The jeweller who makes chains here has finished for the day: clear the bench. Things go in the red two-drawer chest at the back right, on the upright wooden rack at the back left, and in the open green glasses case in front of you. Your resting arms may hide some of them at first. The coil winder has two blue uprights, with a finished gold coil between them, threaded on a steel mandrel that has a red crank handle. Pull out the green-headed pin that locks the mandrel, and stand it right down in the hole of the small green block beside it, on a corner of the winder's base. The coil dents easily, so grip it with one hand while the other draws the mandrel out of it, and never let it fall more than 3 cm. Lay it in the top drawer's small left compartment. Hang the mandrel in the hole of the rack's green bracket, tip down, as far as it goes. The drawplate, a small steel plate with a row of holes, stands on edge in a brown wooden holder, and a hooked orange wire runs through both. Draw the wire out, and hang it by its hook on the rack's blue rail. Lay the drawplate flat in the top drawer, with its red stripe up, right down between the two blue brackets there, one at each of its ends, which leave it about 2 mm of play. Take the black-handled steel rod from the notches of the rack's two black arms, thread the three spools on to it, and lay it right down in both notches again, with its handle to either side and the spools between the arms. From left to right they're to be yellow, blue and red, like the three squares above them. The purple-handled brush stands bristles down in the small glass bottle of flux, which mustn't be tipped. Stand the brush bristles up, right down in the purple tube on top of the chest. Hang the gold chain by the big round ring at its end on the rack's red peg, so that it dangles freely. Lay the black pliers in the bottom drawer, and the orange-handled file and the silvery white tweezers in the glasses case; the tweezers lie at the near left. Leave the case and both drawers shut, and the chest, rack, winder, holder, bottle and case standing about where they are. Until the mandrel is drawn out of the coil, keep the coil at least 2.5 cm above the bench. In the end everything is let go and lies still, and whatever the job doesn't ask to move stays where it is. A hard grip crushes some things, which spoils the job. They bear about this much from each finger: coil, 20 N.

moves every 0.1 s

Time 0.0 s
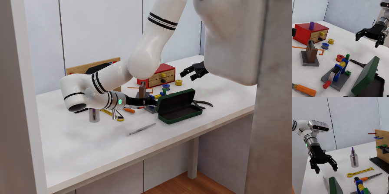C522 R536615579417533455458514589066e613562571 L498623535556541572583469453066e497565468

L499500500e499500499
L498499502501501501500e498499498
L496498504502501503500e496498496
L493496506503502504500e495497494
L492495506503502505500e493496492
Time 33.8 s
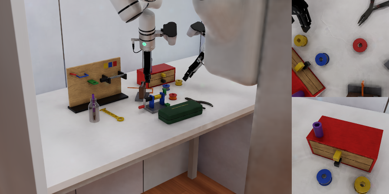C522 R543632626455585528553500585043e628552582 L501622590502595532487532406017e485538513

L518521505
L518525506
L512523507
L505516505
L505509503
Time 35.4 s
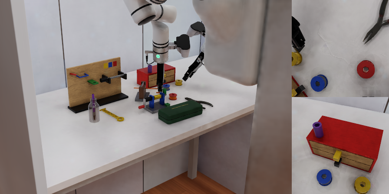C522 R543632626455585528553500585043e628552582 L514634592502595531488531406004e494541518

L530500496
L530500496e508495508
L526494496501499500497e503493507
L523487497502497499497
L497472500505491499497
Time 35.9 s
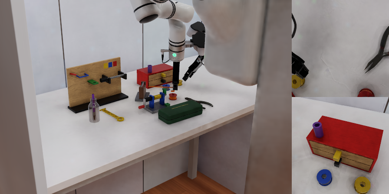C522 R543632626455585528553500585043e628552582 L527631590502595532491533406004e496540520

L475459501508486499497
L459453502509482499497
L459453501509482498497e467484485
L461454501509483498497e472484486
L461453501508483499497
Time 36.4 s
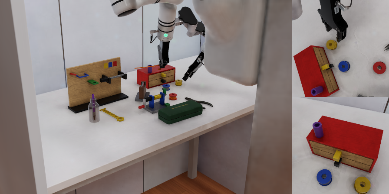C522 R543632626455585528553500585043e628552582 L512606590494588547522547414004e480534512

L464459500509483498497
L466466498510483497497
L467477494510484496497
L469482494510484495497
L470488491510484494497
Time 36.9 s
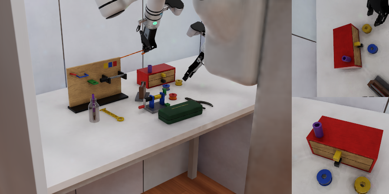C522 R543632626455585528553500585043e628552582 L497592589486579559549558434004e473534502

L471489491511485494497
L472492490511485494497
L472492490511485494497
L473492490511485493497
L473492490512485493497
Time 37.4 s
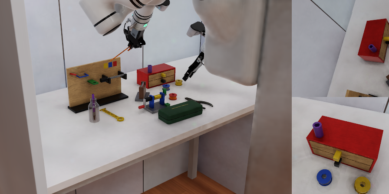C522 R543632626455585528553500585043e628552582 L483587585478569569570561462004e471542486

L473493490512486493497
L473493490512487492497
L473492490513487491497
L473492489513487491497
L474494489513488492497
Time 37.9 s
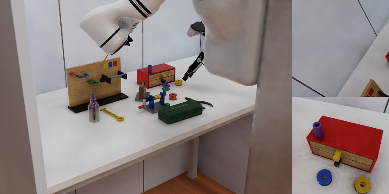C522 R543632626455585528553500585043e628552582 L470582581470556578584554493004e475550469

L475495489513489491497e528521467
L476500487513489490497e536524467
L476506486514488489497
L479514485514490490497
L478517483514490490497
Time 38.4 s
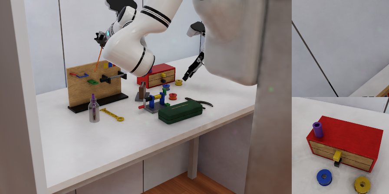C522 R543632626455585528553500585043e628552582 L459584576464541584591537520004e491559453

L480524481514491489497e546514480
L482527481514492490497e542511486
L490520487510494491497
L491516489508495493497
L490516490510495493497
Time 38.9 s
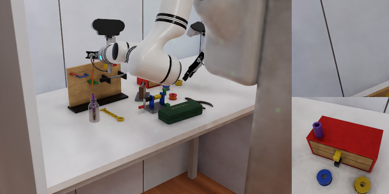C522 R543632626455585528553500585043e628552582 L451594569460529587592518536004e504562447

L489522486509495493497
L495510493505497497497
L496508495504498497497
L495508495505498497497
L494511493504498497498
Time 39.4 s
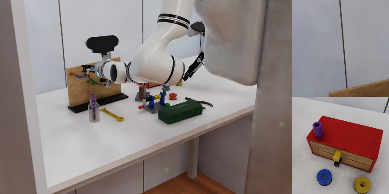C522 R543632626455585528553500585043e628552582 L447600565457524587590508542003e505562447

L496506496504498497498
L497506497503499498498
L498505498503499498498e492498500
L499504499502499498497e492498500
L497503498503499498498
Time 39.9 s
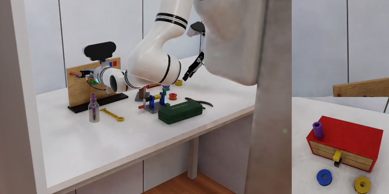C522 R543632626455585528553500585043e628552582 L446603563456521587590502544003e503562447

L497503498502499499498
L498504498502499499498
hold
hold
hold
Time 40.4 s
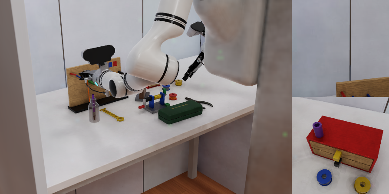C522 R543632626455585528553500585043e628552582 L445604563455520587589501545003e502562448

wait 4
L496500507
L493499513
L492498515500500499498
L494501512
L494503508
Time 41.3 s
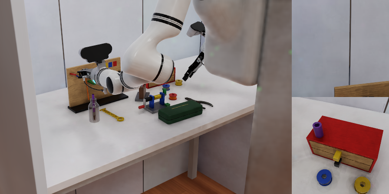C522 R543632626455585528553500585043e628552582 L443604568456520588589500545003e500563452

L495503506
L496501505
L498502503
L498503500
L499505499
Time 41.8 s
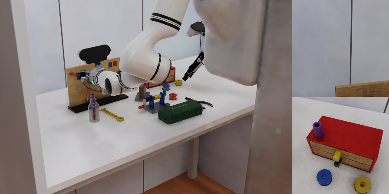C522 R543632626455585528553500585043e628552582 L442606570456520587589500545003e499563455

L500505500
L500505500
L500502500
hold
hold
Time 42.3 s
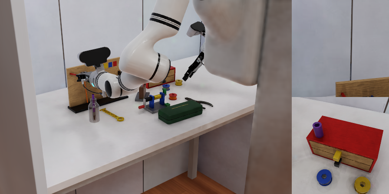C522 R543632626455585528553500585043e628552582 L442608569456520587589499545003e498563456

hold
L500500501499500500514
L500500501499500500508
hold
hold
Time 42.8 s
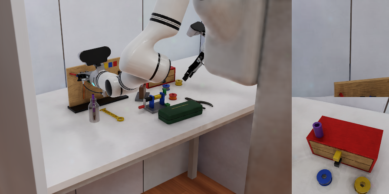C522 R543632626455585528553500585043e628552582 L442608570456521587589499545011e499563455

hold
hold
hold
L506497487
L513494474
